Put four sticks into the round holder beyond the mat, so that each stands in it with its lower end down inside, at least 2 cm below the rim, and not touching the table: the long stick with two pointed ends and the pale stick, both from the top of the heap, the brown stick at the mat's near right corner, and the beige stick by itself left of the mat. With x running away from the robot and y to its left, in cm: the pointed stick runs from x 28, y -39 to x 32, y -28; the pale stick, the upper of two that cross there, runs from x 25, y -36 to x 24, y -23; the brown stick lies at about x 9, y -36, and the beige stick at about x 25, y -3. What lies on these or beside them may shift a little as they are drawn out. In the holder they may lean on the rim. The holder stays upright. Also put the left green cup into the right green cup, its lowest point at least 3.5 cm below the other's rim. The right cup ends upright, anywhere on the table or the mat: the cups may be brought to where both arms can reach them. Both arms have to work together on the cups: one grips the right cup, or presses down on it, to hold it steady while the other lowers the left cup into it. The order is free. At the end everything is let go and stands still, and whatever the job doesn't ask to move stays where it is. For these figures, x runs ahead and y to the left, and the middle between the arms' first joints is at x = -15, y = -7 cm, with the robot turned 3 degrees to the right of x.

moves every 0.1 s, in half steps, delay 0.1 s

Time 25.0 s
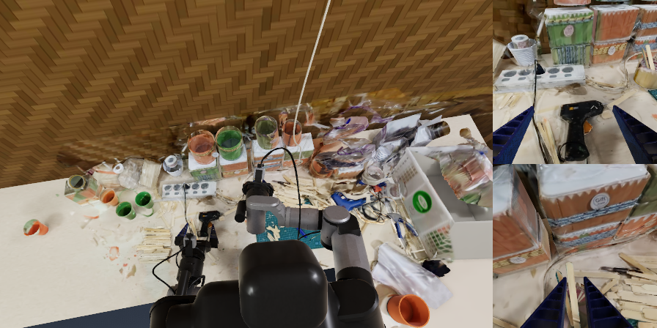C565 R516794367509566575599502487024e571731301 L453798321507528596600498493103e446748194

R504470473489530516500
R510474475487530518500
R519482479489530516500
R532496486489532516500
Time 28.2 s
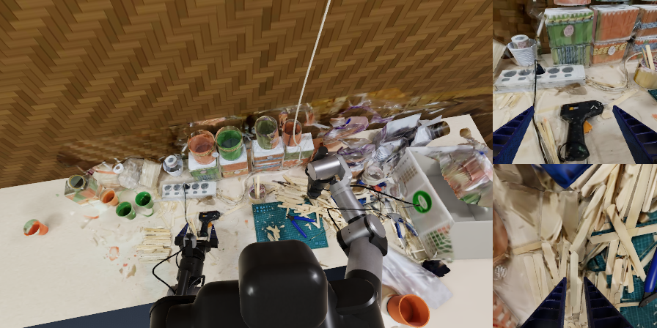C565 R572814359502600501481502402024e590731296 L453798321507528596600498493103e446748194

R504508501497506505500
R500504503
hold
R496498502
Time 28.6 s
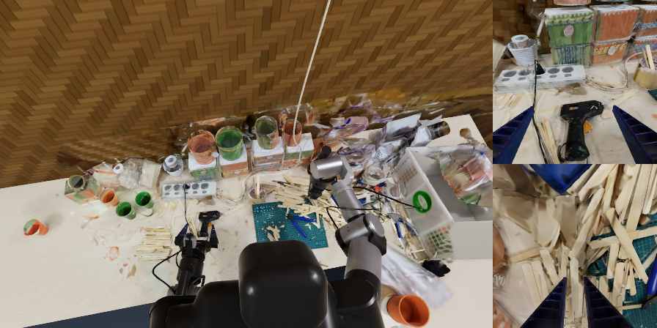C565 R573815359501600500478500402024e590730297 L453798321507528596600498493103e446748194

R494498501
R494498501
hold
hold
hold
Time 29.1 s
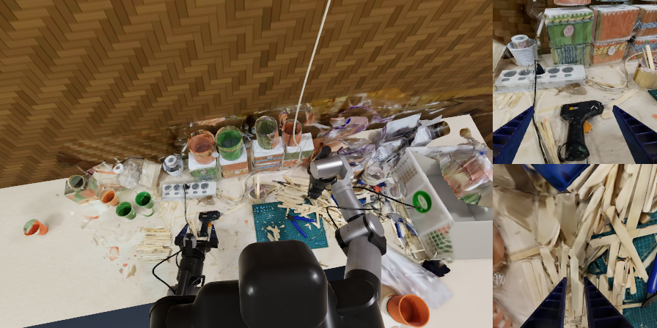C565 R572815359500600500478500402024e589730297 L453798321507528596600498493103e446748194

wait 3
R500508500
R499516502
R500518500
R503514500
R503514500501502498500
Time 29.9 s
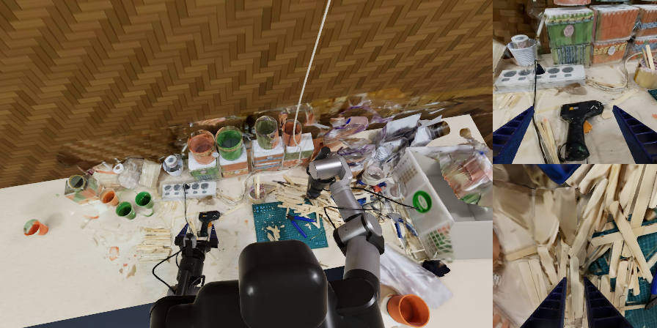C565 R571818359499600500478500402024e588731297 L453798321507528596600498493103e446748194

R503514500
R504516498
R504514498
R506506499
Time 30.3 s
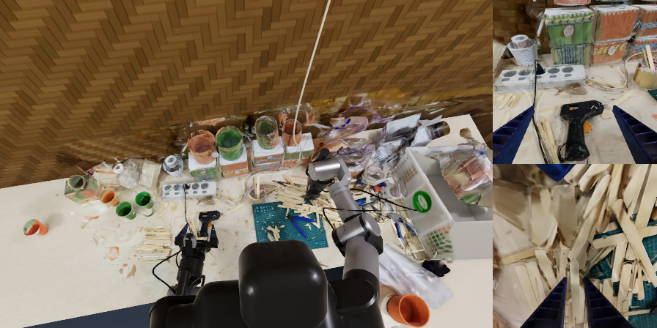C565 R571820359499600500477500403024e587731297 L453798321507528596600498493103e446748194

R504502501
R506502499
R504502498
R504502498
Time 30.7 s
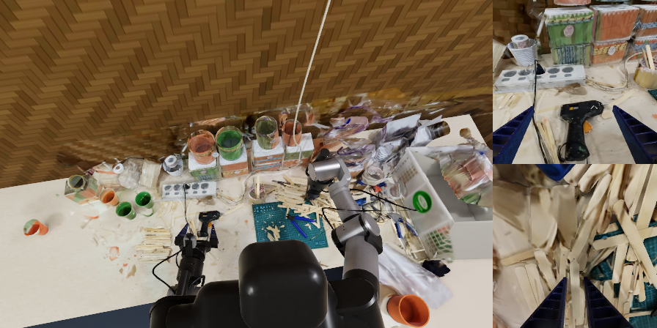C565 R571820359500600500477500403024e587731297 L453798321507528596600498493103e446748194

hold
hold
hold
hold
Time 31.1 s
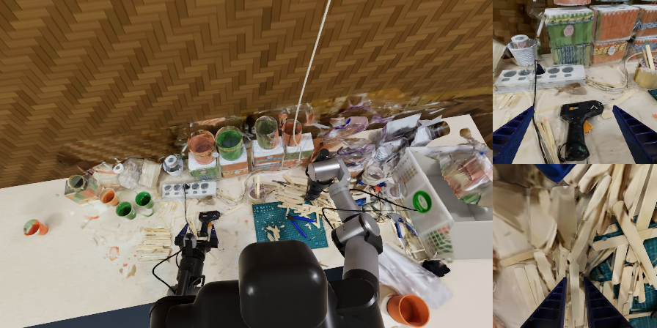C565 R571821359500600500477500403024e587731297 L453798321507528596600498493103e446748194

R502500501500500500476
R500500500500500500476
R500500500500500500489
R499500502500500500491
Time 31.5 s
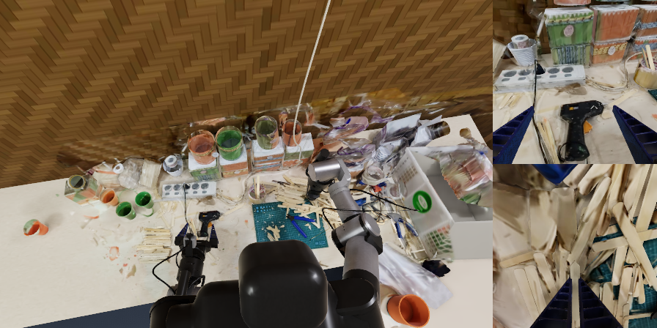C565 R571821359500600500477500403010e587731297 L453798321507528596600498493103e446748194

R500500500500500500491
R500500500500500500491
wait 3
R499472502
R497446500
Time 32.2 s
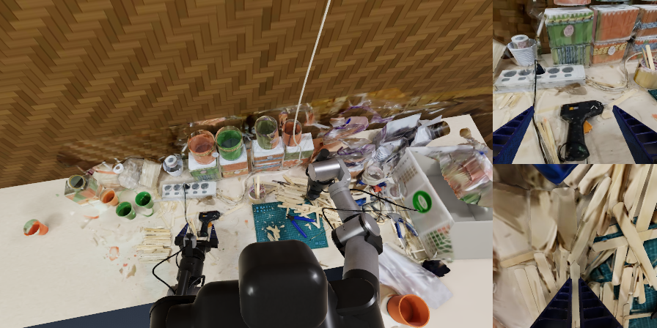C565 R572819359501600500477500403010e588731297 L453798321507528596600498493103e446748194

R481428506507486493491
R465426505511472488491
R454442507513466485491
R458460507513466482491
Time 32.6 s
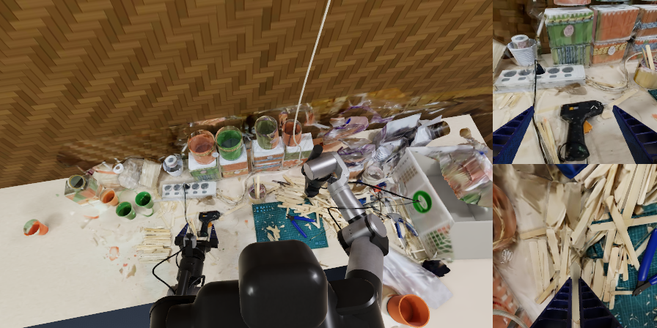C565 R567806360508599506492507401010e591730297 L453798321507528596600498493103e446748194

R455472505513466482491
R452474506513466482491
R453474504513466482491
R452472506513466482491
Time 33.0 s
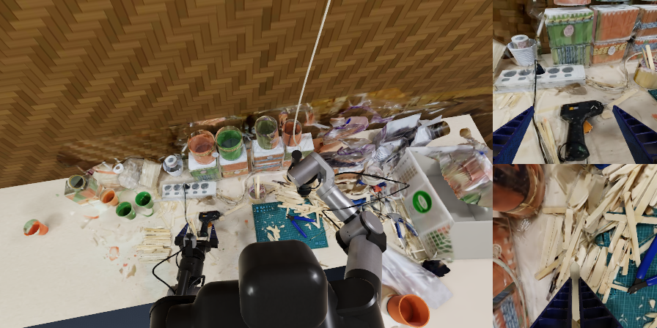C565 R558800361518597518517515403010e588730298 L453798321507528596600498493103e446748194

R455474505511466484491
R455474505513466485491
R455474505514466483491
R453474504513466482491e485480519
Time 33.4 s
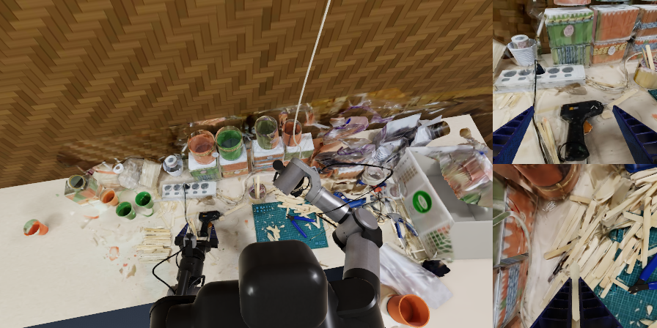C565 R550795362524592532541520411010e585728300 L453798321507528596600498493103e446748194

R453474504513466482491e483476520
R457472506513466482491
R455474505513466482491
R452476506513466482491
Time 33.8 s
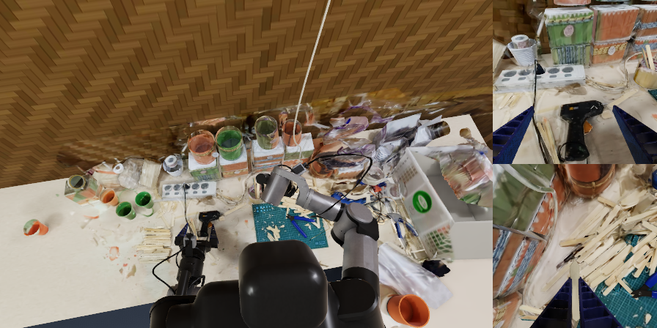C565 R541790363526585546564521426010e581726303 L453798321507528596600498493103e446748194

R453480504513466482491
R453482504513466482491
R453486504513466482491
R452488503511468484491e476482513
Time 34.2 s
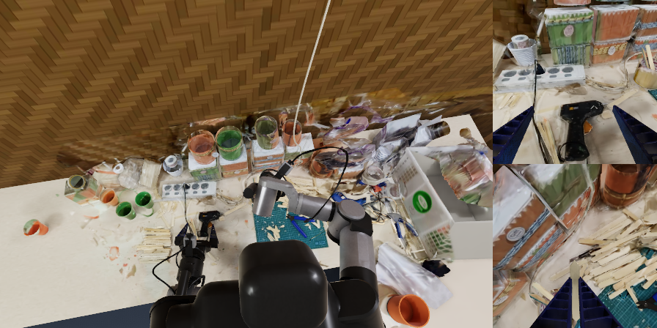C565 R532786365525576560582517445010e577724304 L453798321507528596600498493103e446748194

R451492505511468484491e475482512
R451492505513466482491
R454498502511468484491
R459500503509474487491
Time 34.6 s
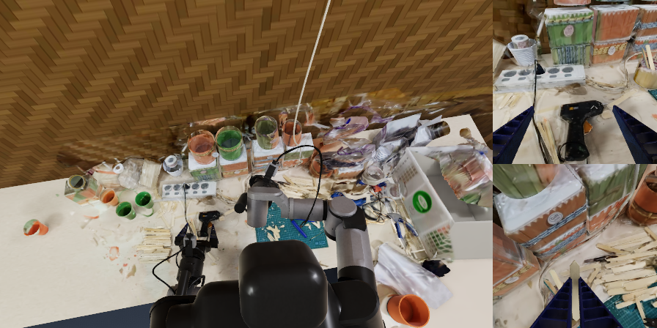C565 R523785366518568571594510467010e572722306 L453798321507528596600498493103e446748194

R467502502508480489491
R483500503505490493491
R489502502503492495491
R485500504505490493491
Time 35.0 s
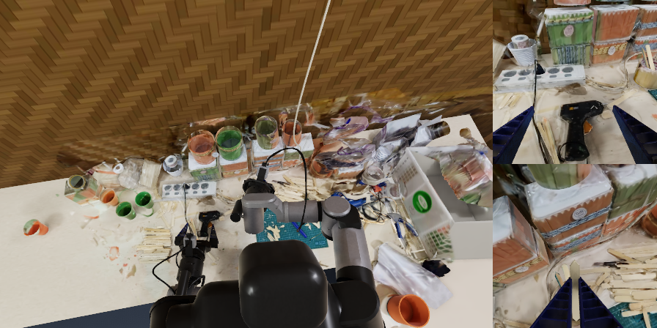C565 R518785366515564575597505476010e570722306 L453798321507528596600498493103e446748194

R483502500503488495491
R486500502503490495491
R489500502503492495491
R486500502503492495491
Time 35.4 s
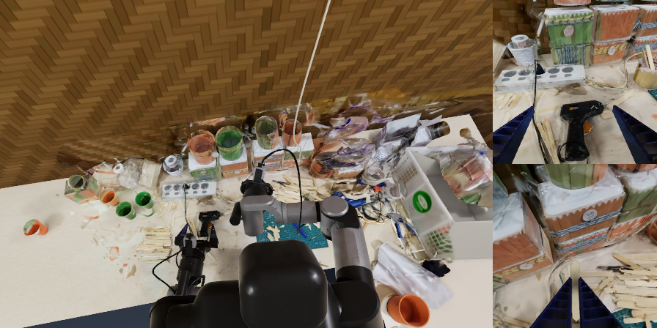C565 R515786366512562578599502484010e569722306 L453798321507528596600498493103e446748194

R487500501503492495491
R492500501502494497491
R496500502
hold
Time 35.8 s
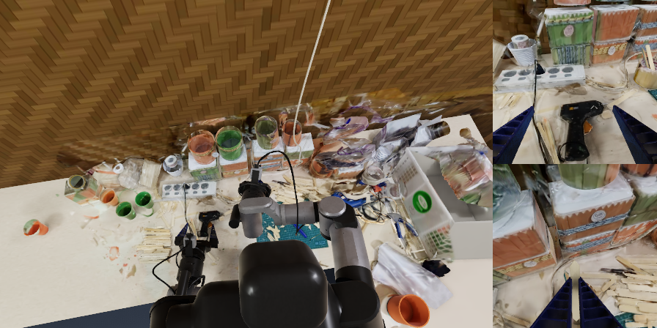C565 R513786366510561579599500488010e568722306 L453798321507528596600498493103e446748194

hold
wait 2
R500520500
R500536500
R502544497
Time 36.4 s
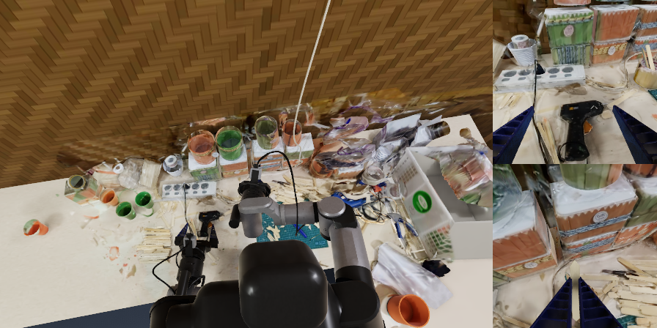C565 R513789367510560579599500488010e567723306 L453798321507528596600498493103e446748194

R501524498
R501520498
R501520498
R502524497
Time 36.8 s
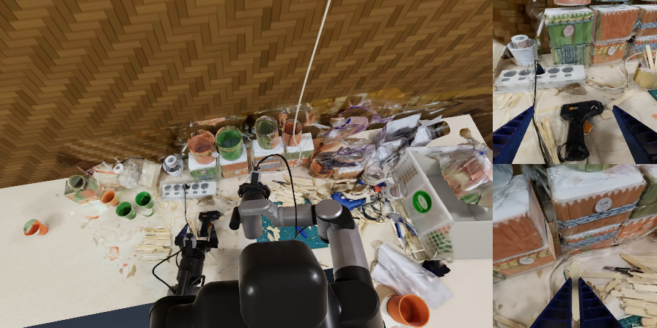C565 R513794367510560579599500488010e566725304 L453798321507528596600498493103e446748194

R501518498
R500516497
R501514498
R500514497
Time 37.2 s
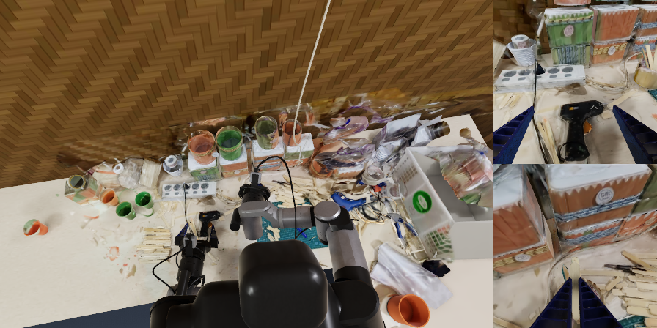C565 R513797367510560579599500488010e566727304 L453798321507528596600498493103e446748194

R500514500
R500512497
R501506498
hold
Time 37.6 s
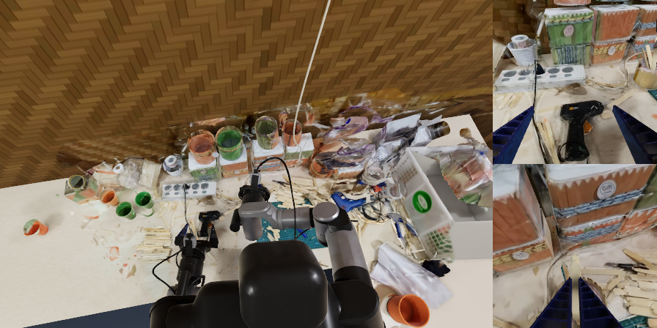C565 R513798367510560579599500488010e565727303 L453798321507528596600498493103e446748194

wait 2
R501502498499502502515
R501500498499502502515
R500500500500500500512
hold
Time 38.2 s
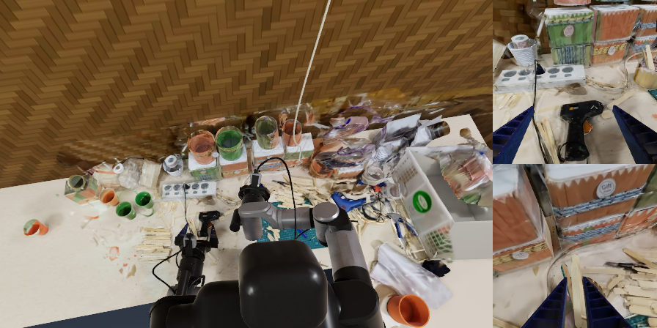C565 R513798367510560579599500487023e565728303 L453798321507528596600498493103e446748194

hold
hold
R498490489502490501540 L500500500500500500460
R497478481503482502540 L500500500500500500460
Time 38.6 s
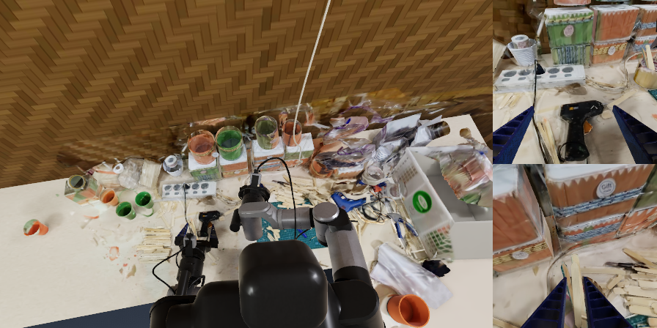C565 R513798366508560580599501490037e568727303 L453798321507528596600498493090e446748194

R495474465507470505540 L500500500500500500460
R490472454508462506540 L500500500500500500460
R494484445507462507535 L510502507494506505471
R494490445507462507519 L518504513487510508487
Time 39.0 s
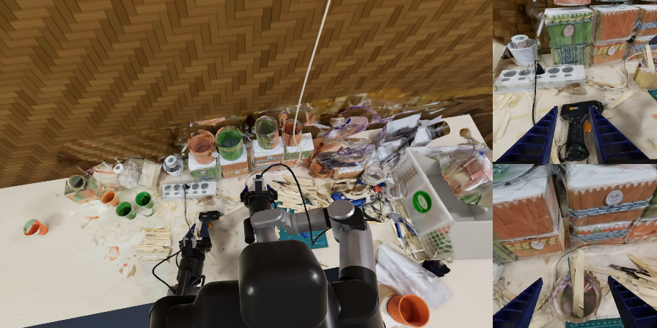C565 R512792359487555583599505513097e581725303 L454799321508531595600499492032e446748195

R498504440508460506506 L531500522482516512500
R499510438508460506500e575504469 L538502526479520517500
R503520436505462506500e572508463 L541498529477522518500
R506522436505464506500 L541498529477522516500
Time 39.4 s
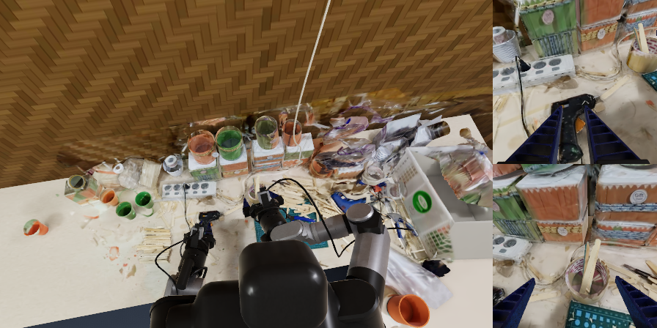C565 R511793348461548579591507541103e595724299 L461800325515547587598507479030e442751201

R506524436507464505500 L540498530477522516500
R506524436507462505500 L540500530479522517500
R506524439507462505500 L543498530479522517500e464520594
R510524441507464505500e554510447 L541500529476522517500e467516604
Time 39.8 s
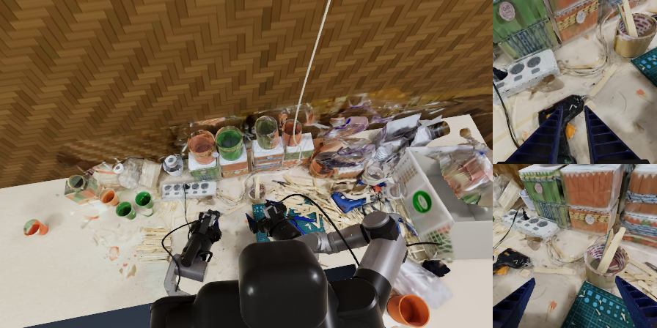C565 R511796335438541567576508565103e606724291 L469802330521564574592513463030e437756217

R510524441508464506500e549514444 L540500530476522517500
R512524445508466506500 L541502529477522516500
R511524446509464504500 L539504527476522517500
R512524445509464504500 L539506527476522517500
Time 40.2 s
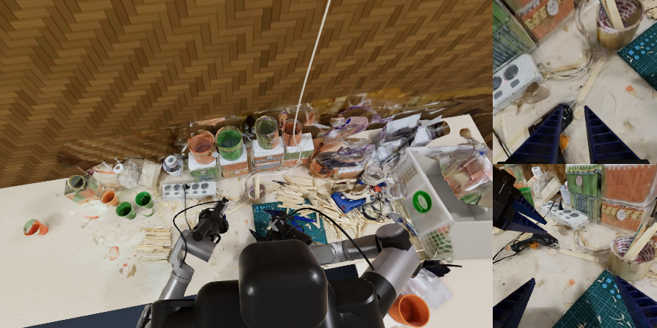C565 R512800322420533550555507583103e613725284 L476803335522579557583515447030e435757238

R512526445509464504500 L539508527476522517500
R510528444509464501500 L536510525476522517500
R509524445510464502500e491502509 L533514523476522517500
R507520444509462504500e487508508 L531518522476520517500
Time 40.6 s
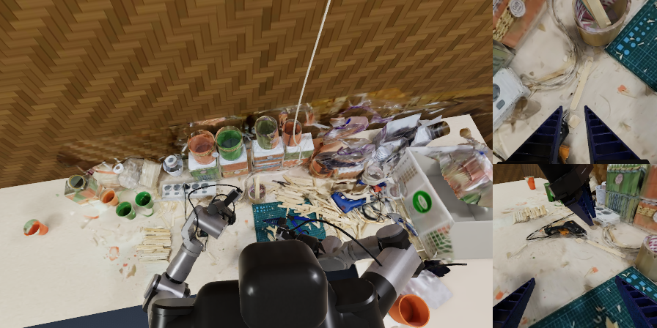C565 R513804310408527529530502595103e613725284 L483805339519590539571514431030e439754260

R507516469506480502500 L528524519474520516500e526458596
R503506495503494500500 L526526518474522516500e530450594
L515526518477520518500
Re509508484 L516524511480516515500
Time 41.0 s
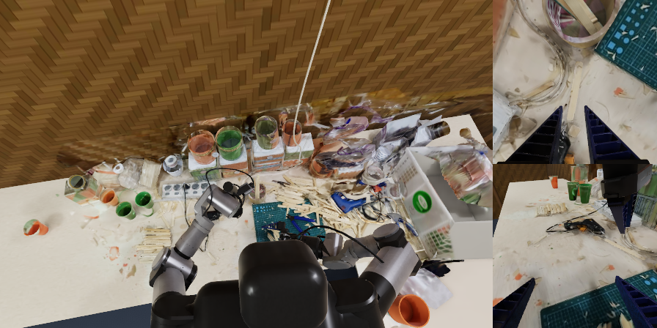C565 R514806306406526521521500598103e613726284 L489810343513597520559508420030e446746277

Re509510480 L513522509482512512500
R502502504 L507518507486510510500e526462543
L507514505490508508500e516466536
L500512507493506507500
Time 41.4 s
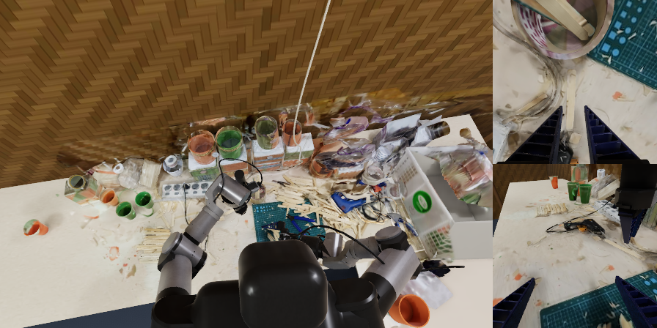C565 R514806306406526520521500598103e613726283 L491814344507599508552503415030e453740285

L502510504494504505500
L505510503494504505500
Re508506486 L506510502492506504500
Re508506486 L505508503492506504500
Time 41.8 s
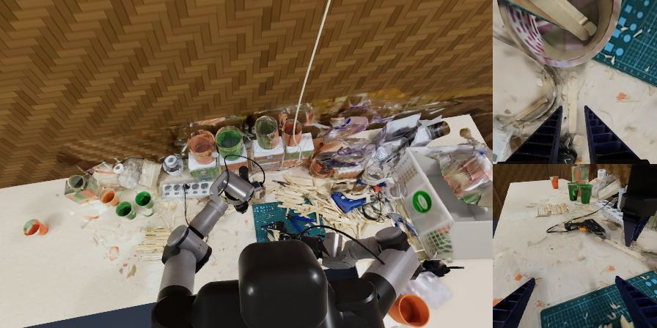C565 R513806306405526520521500598103e614727282 L492816345504600503549501413030e457736289

L500504503e510480514
Le497490508
L496500502
L499500502
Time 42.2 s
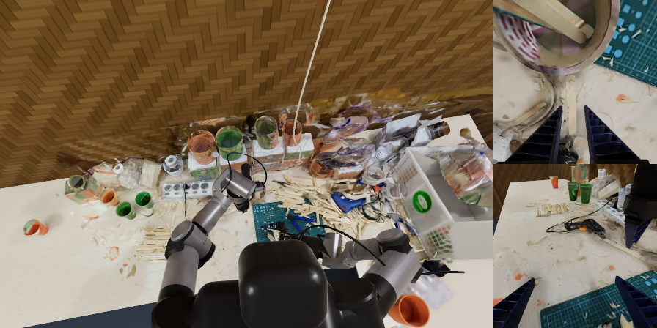C565 R513806306406526520521500598103e614727281 L492817345503600501547500412030e460733291

hold
hold
hold
hold
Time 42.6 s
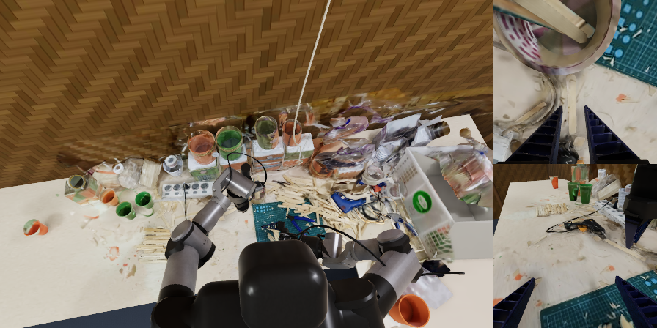C565 R513806306406526520521500598103e614727281 L492817345503600501547500412030e460733291

L496506499500500500494
L494510498500500500494
L491514496
L488514496
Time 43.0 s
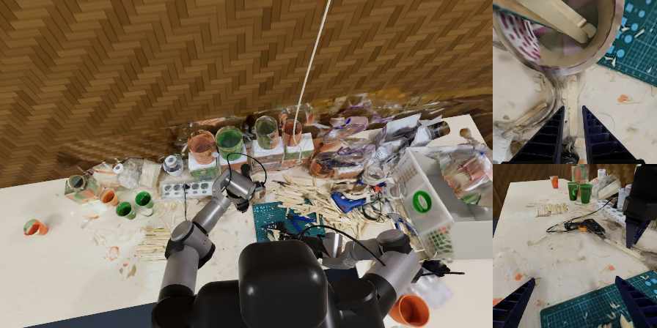C565 R514806306406526520521500598103e614727281 L492818345503600502547500412025e460733291

L488514496
L492510497
L495510497e489494505
L497510498e489492505
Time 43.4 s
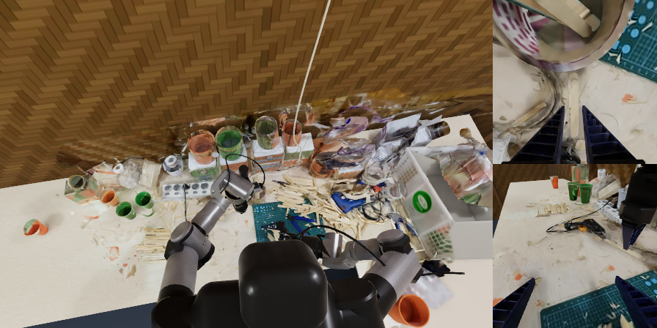C565 R514806306406526520521500598103e614727281 L491821344504600501548499412025e459733291

L494506501
L500506500
L501508498
L501508498
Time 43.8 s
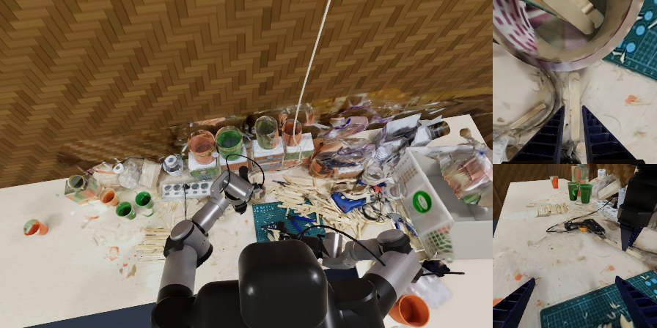C565 R514806306406526520521500598103e614727281 L490822345503600502548500412025e459733292

L501508498
L501508498
L500500500
hold
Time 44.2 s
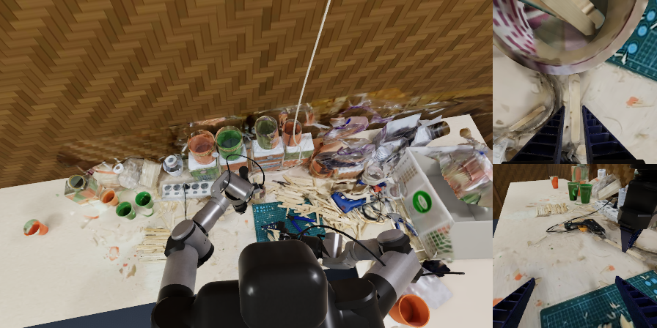C565 R514806306406526520521500598103e614727281 L490822345502600502547500412025e460732292

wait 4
L500502500500500500495
L500504500500500500495
L500504500500500500494
L501504498500500500494
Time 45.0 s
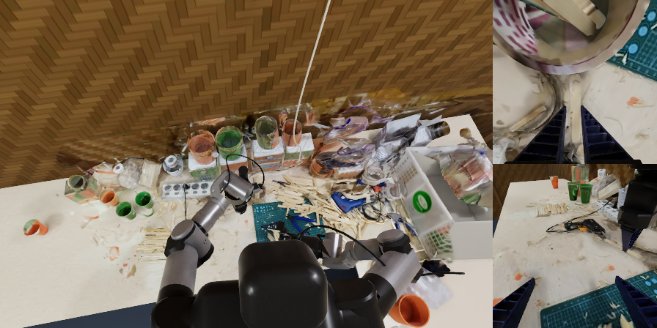C565 R514806306406526520521500598103e614727281 L490822345503600502547500412019e460732292

L501504498500500500494
L500504497499500502494
L500504497499500502494
L498504496500500500495
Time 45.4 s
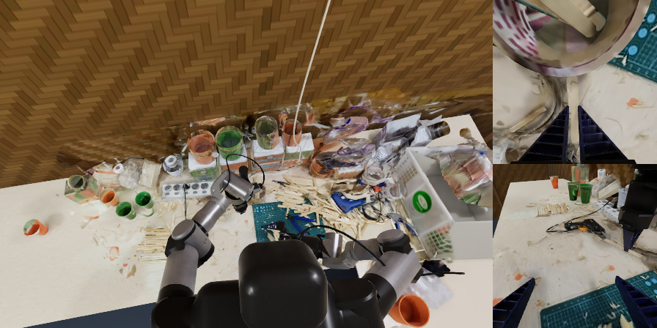C565 R514806306406526520521500598103e614727281 L490822345503600502548500412012e460732292

L498504496500500500495
L498504496499500502495
L497504498499500502495
L497504498499500502507
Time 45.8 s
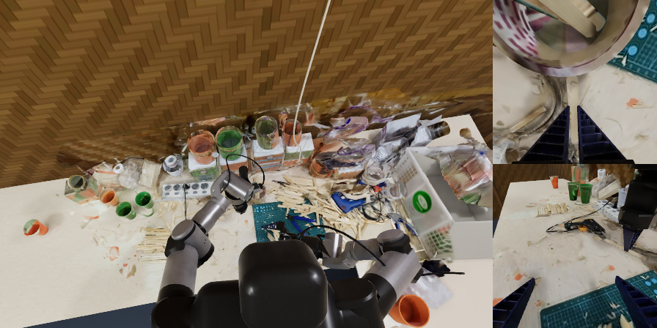C565 R514806306406526520521500598103e614727281 L490822345503600502548500412012e460732292

L497504498
L497478498500500500490
L497454498
L510426507510498490490
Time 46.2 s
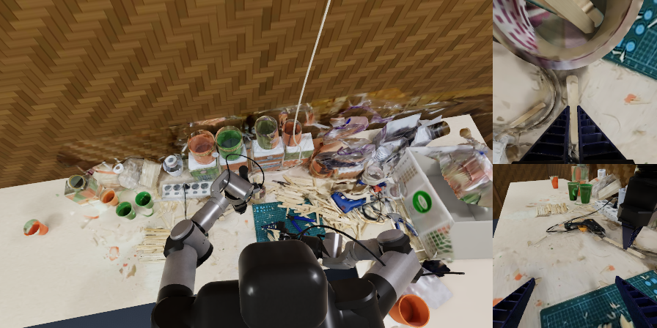C565 R514806306406526520521500598103e614727281 L489818345502600501548500412012e456733291

L520412509517494480490
L522424513520492475490
L529440515521492473490
L527450514522490472490
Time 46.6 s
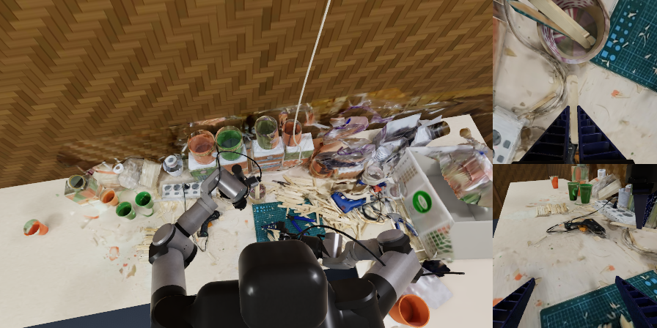C565 R514806306406526520521500598103e614727281 L493803347518597515554503416012e444735288

L527452514522490472490
L527460517521490473490
L528464519521490473490
L530470521522490472490
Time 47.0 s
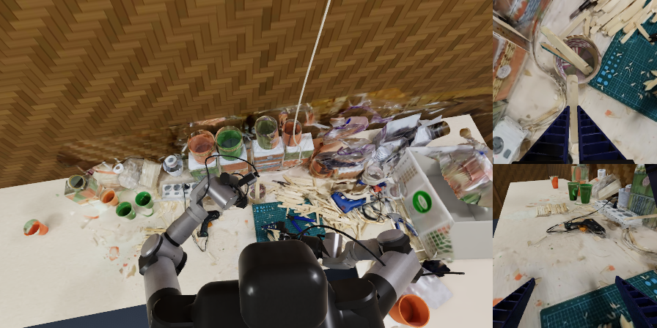C565 R514806306406526520521500598103e614727281 L499795351535589531560504420012e436739281

L532474520522490472490
L535482520521488473490
L536486522521488473490
L537494521520490475490
